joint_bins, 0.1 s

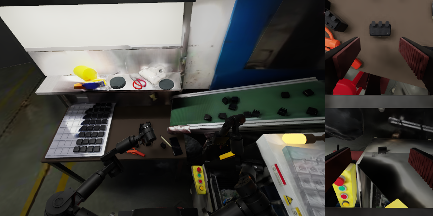R joints -70 61 125 -111 45 142 15, 438 -433 106, 0 0 -100, 2 -100 0, 86. L joints 15 99 -58 -63 -32 113 -82, 516 87 87, 20 5 -98, 27 -96 0, 63. Camera -59 -26 1216, 64 -1 -77, -3 -100 -1

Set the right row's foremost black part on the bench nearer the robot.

128 128 128 128 128 128 128 255 128 128 128 129 128 127 128 194
